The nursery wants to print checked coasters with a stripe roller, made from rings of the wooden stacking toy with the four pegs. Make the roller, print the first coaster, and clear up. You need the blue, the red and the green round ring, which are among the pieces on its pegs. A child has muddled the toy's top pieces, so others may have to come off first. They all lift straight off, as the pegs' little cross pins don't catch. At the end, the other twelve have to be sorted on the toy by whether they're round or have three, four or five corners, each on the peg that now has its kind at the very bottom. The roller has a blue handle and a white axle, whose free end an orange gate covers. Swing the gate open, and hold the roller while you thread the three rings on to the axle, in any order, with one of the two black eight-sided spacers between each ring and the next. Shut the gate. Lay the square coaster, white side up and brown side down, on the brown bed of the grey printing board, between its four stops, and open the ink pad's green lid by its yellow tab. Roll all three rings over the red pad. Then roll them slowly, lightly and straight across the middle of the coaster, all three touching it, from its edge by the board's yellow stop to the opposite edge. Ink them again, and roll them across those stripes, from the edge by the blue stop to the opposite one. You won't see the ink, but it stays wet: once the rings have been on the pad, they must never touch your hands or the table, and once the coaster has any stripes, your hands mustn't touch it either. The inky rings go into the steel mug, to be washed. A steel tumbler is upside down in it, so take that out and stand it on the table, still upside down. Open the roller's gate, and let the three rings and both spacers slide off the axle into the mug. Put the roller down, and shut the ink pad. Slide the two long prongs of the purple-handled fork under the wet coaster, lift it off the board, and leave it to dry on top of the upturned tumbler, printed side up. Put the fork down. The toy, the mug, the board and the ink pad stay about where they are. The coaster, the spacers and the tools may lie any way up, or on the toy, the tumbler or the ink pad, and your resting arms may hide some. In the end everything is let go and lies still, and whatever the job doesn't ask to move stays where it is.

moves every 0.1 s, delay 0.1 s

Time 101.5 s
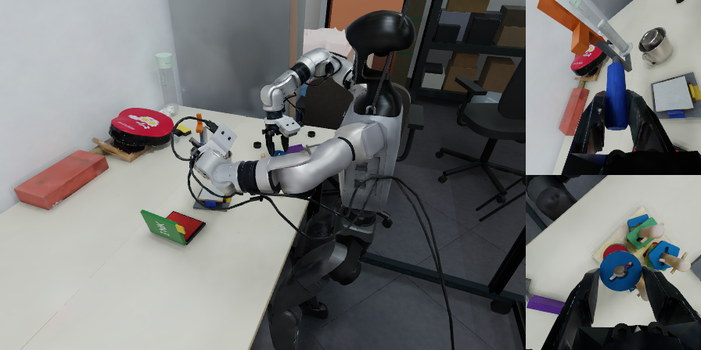C535 R513634467513597480418500443045e543574504 L458611431469535588570571496020e515587372

R500486498
R500493497
R500497498
R500497498
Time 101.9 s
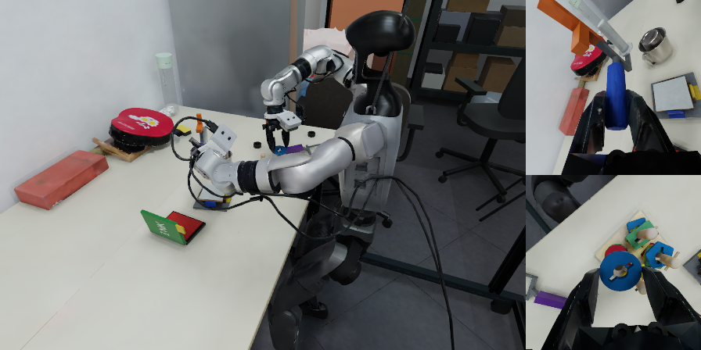C535 R513632467514597480418500443045e544573504 L458611431469535588570571496020e515587372

R500497498
R500497498
R500497498
hold
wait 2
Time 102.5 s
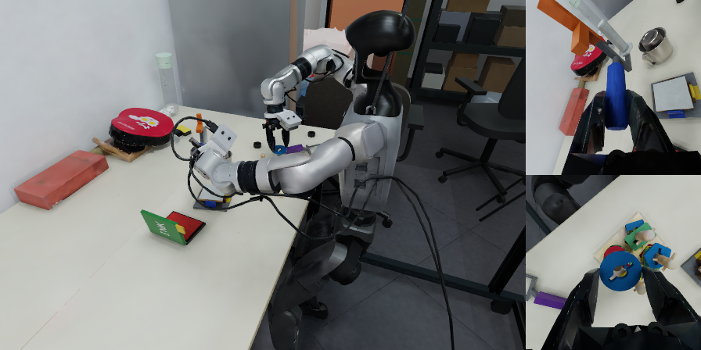C535 R513631466514597479418499442045e544572503 L458611431469535588570571496020e516587371

hold
R495491497500504503490 L513501492498501503490
R491483493501507507490 L526502484496503506490
R489478490501510509490 L537505481495505507490
R493486493500507506490 L528508491497505504490
R489484490500508506490 L528507491497505504490
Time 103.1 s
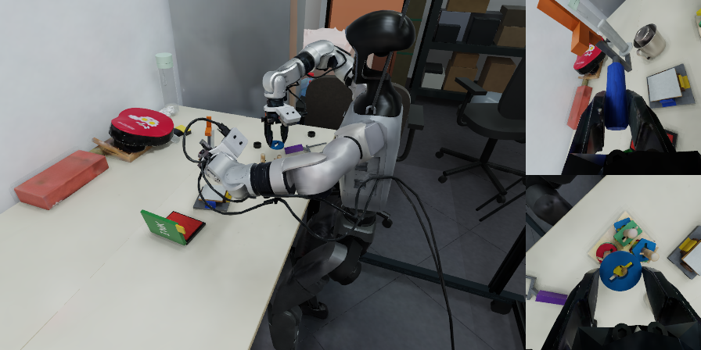C535 R511625464505598480414494449045e544568503 L465610425467536587564577493020e522584366

R483479486500509507490 L530508485496505505490
R478472481500511509490 L537508480495506506490
R485483488500508506490 L527508489497505503490
R483483488500508506490 L516507497499503500490
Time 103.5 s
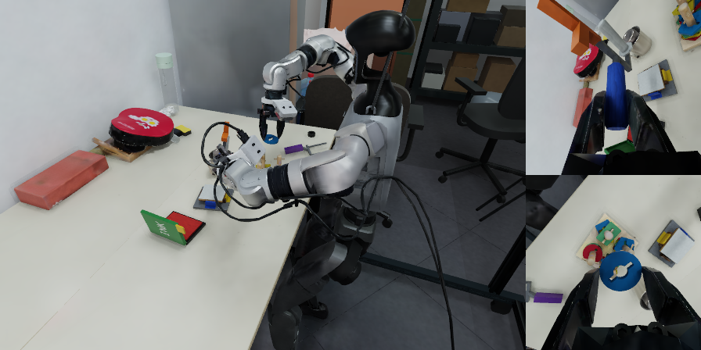C535 R505617458493598480411485457045e543564498 L476611419468537587556582486020e528580363

R479480484500509507490 L506506500
R474474479500510509490 L503506498
R480482488499508506490 L502506497
R479484488499509507490 L502506498
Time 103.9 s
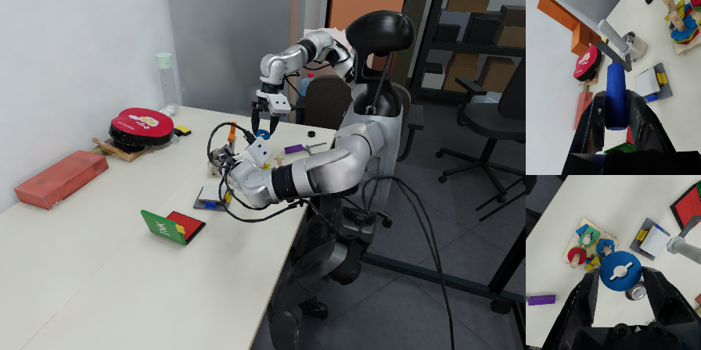C535 R499610452484597482409478465045e540560492 L477611419469536588556582486020e530580363

R476482484500510509490 L502505499
R474479481501511510490 L501503499
R479484489500509507490 L500502499
R480489492499510507490e493501486
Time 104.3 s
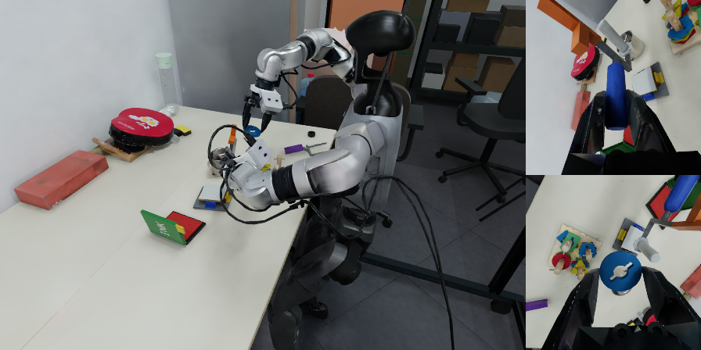C535 R493605446475596485408471472045e538558486 L477612419469537588557581486020e530580362

R481491492499510508490
R482491491500509509490
R483491495501509508490
R486493497501507507490
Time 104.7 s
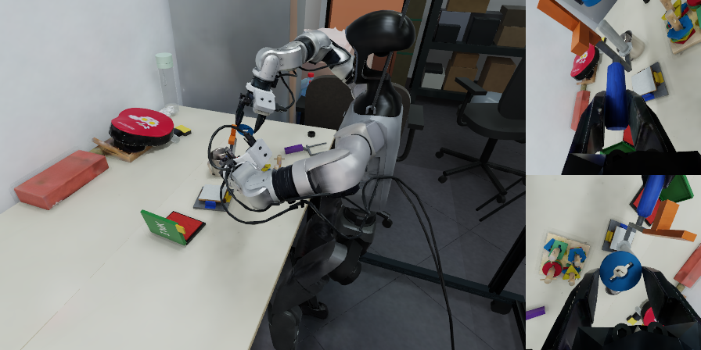C535 R488602442467594486408465481045e536558481 L477612419469537588557581486020e530580362

R488498500501506506490
R490502501500505505490
R491505500500505505490
R493507500500505504490
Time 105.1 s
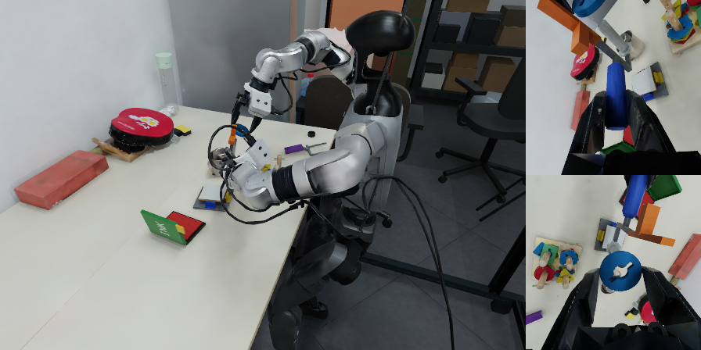C535 R485602440461591489410460486045e535558478 L477612419469537588557581486020e530580362

R494508500501504504490
R495505501501503503490
R496503501
R497501502
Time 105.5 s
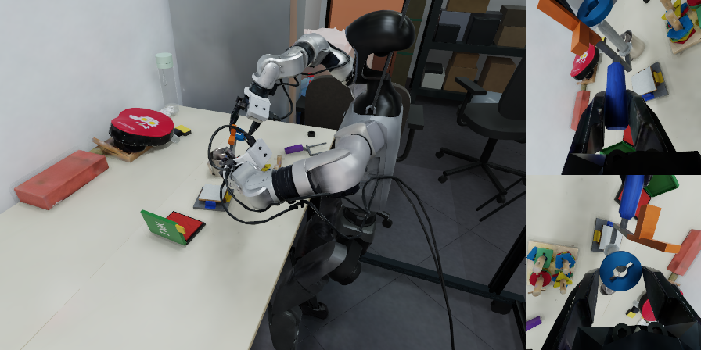C535 R484604440458590491410457489045e534559477 L477612419469537588557581486020e530580362

R497501502
R497500502
R497500502
R497500502
R497500502
R497500502
R498500501
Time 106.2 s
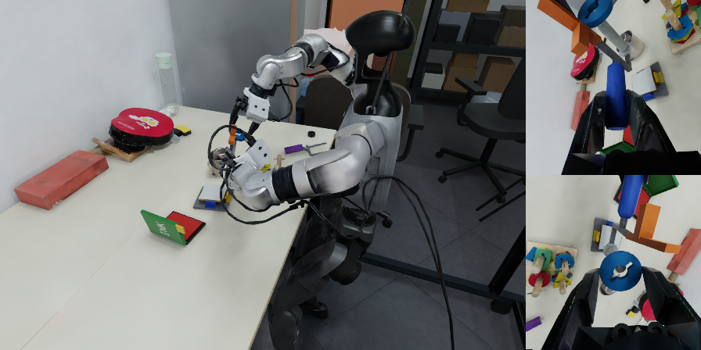C535 R484604440457590491411457490045e534559477 L477612419469537588557581486020e530580362

hold
hold
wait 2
R499503501500501501490
R498505501501502501490
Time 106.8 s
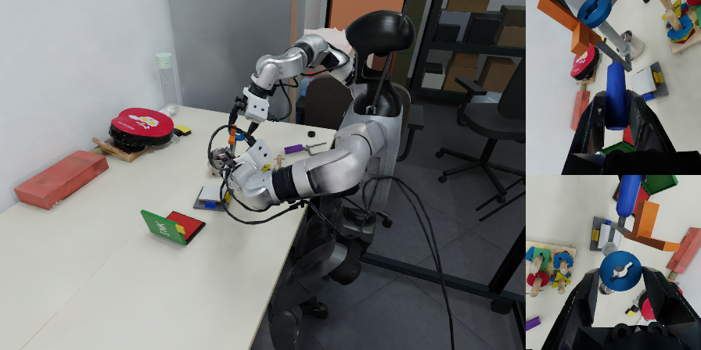C535 R483604440457590491411456490045e534560477 L477612419469537588557581486020e530580362

R499506501
R500505499
R499505500
R498503501
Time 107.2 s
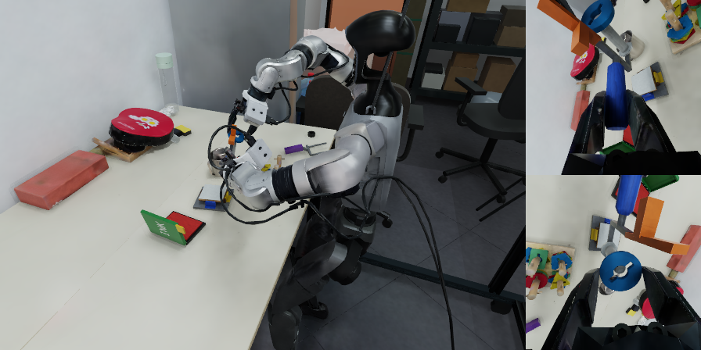C535 R482606440456589493411455491045e533560476 L477612419469537588557581486020e530580362

R497502502
R497500503
R497500502
R498501501495498494490
